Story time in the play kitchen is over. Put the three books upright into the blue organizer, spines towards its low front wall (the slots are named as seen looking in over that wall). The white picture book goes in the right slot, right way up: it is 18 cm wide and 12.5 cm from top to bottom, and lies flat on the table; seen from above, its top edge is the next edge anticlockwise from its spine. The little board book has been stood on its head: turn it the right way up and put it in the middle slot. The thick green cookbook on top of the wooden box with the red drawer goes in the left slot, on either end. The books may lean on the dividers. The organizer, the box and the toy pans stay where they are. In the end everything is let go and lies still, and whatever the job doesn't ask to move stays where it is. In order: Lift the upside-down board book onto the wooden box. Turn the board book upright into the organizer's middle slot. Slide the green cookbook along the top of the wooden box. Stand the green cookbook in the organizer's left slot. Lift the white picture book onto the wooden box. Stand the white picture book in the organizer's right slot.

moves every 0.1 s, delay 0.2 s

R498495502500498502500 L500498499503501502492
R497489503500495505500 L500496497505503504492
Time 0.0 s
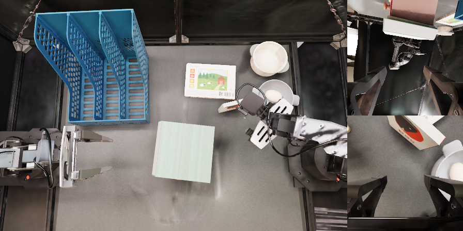C580 R559678272487597520436508423062 L456643248599515506491517598063

R493480507501489509488 L500489495511506508486
R489472510501486512489 L500481494516508510489
R487467514501481514489 L499475495520511514489
R484463517502477515494 L497473495523514517493
R483467519502475514500 L495472497521517519500
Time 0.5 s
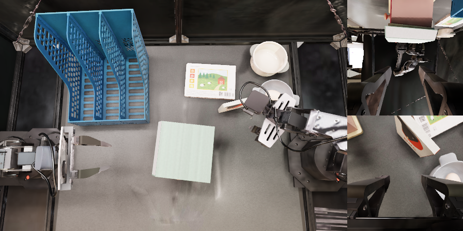C580 R557670275473595517454503411050 L455641246595530502498497600044

R484473519502475513500 L493470500517517519500
R487483519501474511500 L492469504513517519500
R488491520500473509500 L491470505513519520500
R490498519498476508500 L491469510512522519500
R491502517497479507500 L490469510510524518500
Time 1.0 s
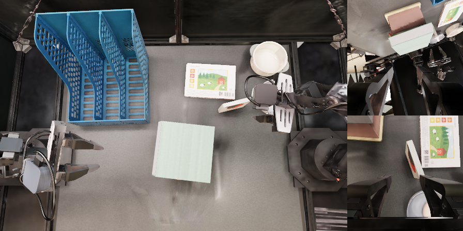C580 R553662283455589503499503400047 L451632246579560491532471590040

R493502514497485506500 L491468511506526516500
R494501510497490505500 L491468511504528514500
R494499507499496504500 L493471510501527511500
R495497504499499503500 L494473508499525508500
R496496503 L496478504498519505500
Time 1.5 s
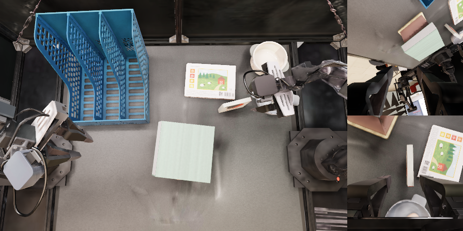C580 R552665287451586488522500402047 L446621251553580472572475564040

R496495504 L498482503498513502500
R497496504 L499487500499507500500
R497496503 L500491500499503499500
R498497502 L501493499
R498497502 L501494499
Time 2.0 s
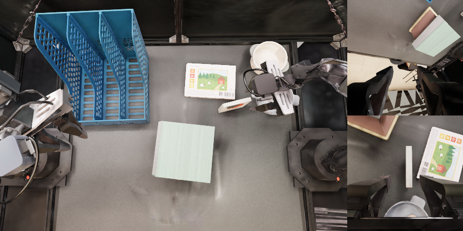C580 R551664288450586488522500403047 L445617253541583461584482550040

L501494499
L501494499
L501495499
L500497499
L500498500
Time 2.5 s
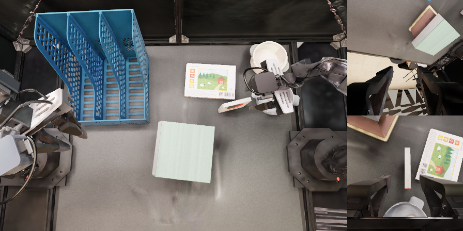C580 R551664288449585488522500402047 L445616253542582461584481550040

hold
hold
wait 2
R498505499
R495510499
R491518497
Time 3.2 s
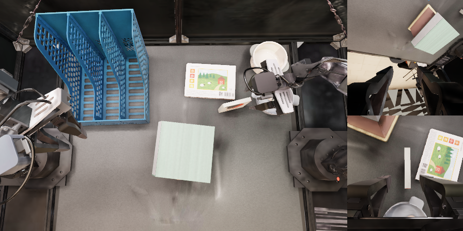C580 R551664289449585488522500402047 L445615253542582461584480550040

R488524495
R487528493
R487529492499498499500
R489524493
R492520492
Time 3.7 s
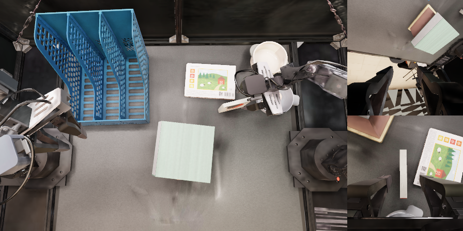C580 R546673289448585489522501402047 L445615253543582461584480550040

R496512492
R499507493
R500504493
R501504493
R501504493499498499460
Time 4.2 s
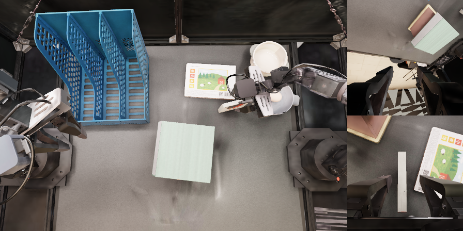C580 R543676289448585489522501402047 L445615253543582461584480550040

R501503494500499499460
R501503495500499499468
R501502497500499500487
R501501497500499500489
R501501498500500500489
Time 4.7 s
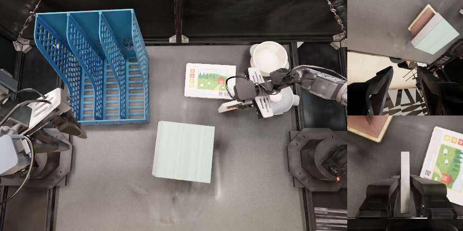C580 R543677288449585489523501403012 L445615253543582461584480550040

R501501499499500500489
R500498499
R500493499
R498485499503498500490
R494476500507496501490
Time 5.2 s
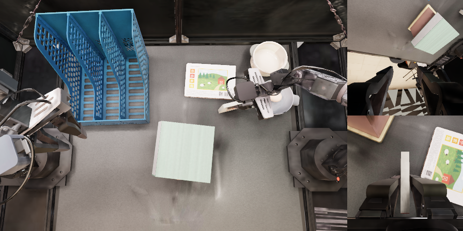C580 R544677287449585487523500403012 L445615253543582461584480550040

R488466498515491503490
R484460497520488505490
R478457494526484506490
R476457493529482507490
R472456491530481507490
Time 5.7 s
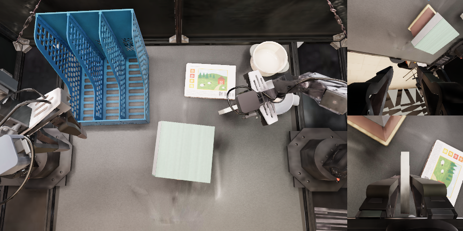C580 R541667283449586497538519409012 L445615253543582461584480550040

R472456490530481507490
R470455488530481507490
R468454487531481508490
R466455485531482507490
R465454484531482507490
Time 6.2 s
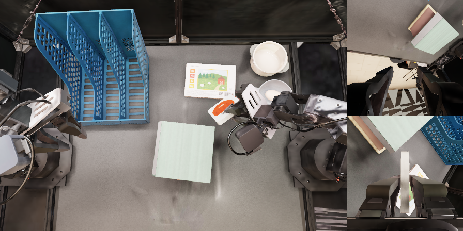C580 R530652276442580516559556442012 L445615253543582461584480550040

R463455482532482506490
R462456481532482505490
R461459478533484504490
R460460477533485503490
R460463475534486501490
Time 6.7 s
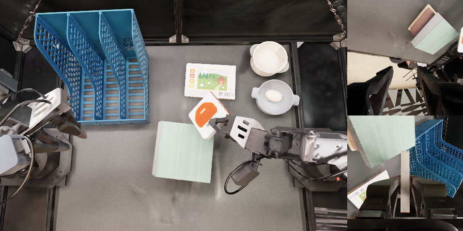C580 R517637266432565533567574491012 L445615253543582461584480550040

R460466476534488500490
R461470474534491499490
R462472474534493498490
R464478473534496497490 L503501498
R465480473535497496490 L506501496
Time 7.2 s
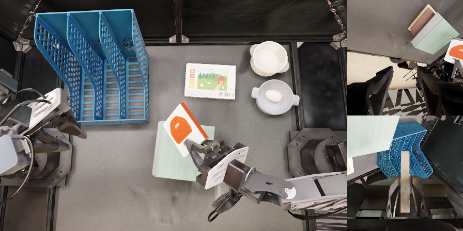C580 R501628254428548550568561540012 L445615253543582461584480550040

R467485473535499495490 L512504491
R468488474534501494490 L517505487
R471492474533504494490 L523507483
R473495474533506494490 L526508481
R476500474532508494490 L528509480
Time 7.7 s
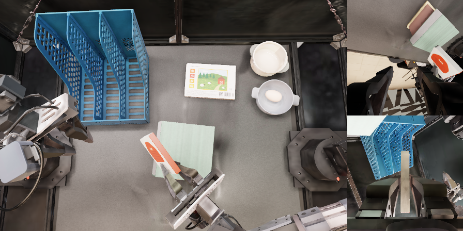C580 R488629241433527569574523563012 L450617249543582461584480550040

R477502474531509494490 L529507480
R481503477527509496490 L527507482
R485502481524509497490 L523506483
R489497486517507499490 L517504488
R492493491511506501490 L513503491
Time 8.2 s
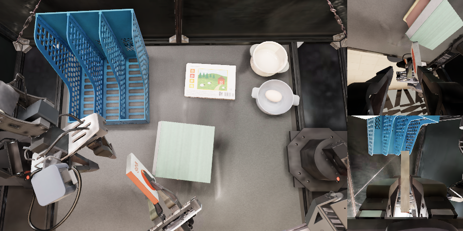C580 R479637229445501583582484555012 L462620241542582461584480550040

R495487495506503503490 L507501495
R497485498503501504490 L503500497
R498483499501500504490 L502499498
R498483499500500504490 L501500498
R498482500500500504490
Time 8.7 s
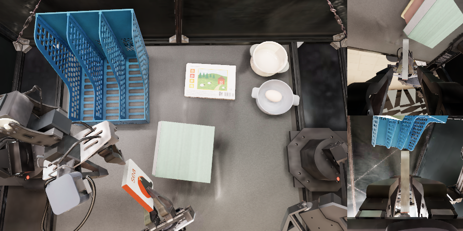C580 R478640227449494586584477549012 L465621239542582461584480550040

R498484500500500503490
R499486501
R500489501
R500490501
R500493501
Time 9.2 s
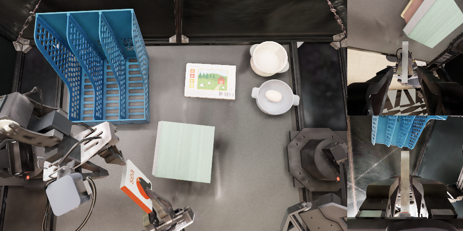C580 R477637226449493586585478549012 L465621239542582461584480550040

R501495501
R500497501
hold
hold
hold
